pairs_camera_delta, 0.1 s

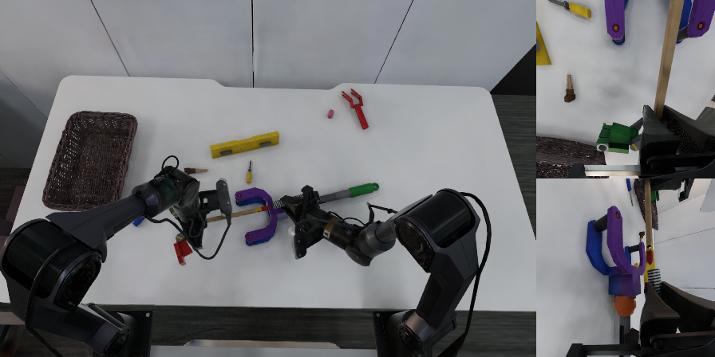R 46 64 866, -70 -36 62, -12 -80 -59, 17. L -173 108 842, -2 42 91, 26 88 -40, 20. Camera 903, 3 -41 -91

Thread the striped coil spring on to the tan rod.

R: position x=-1 y=+2 z=+1 rotation rx=-0.3 ry=-0.6 rz=+1.2 grip=-17 | L: position x=+0 y=+0 z=+0 grip=-20
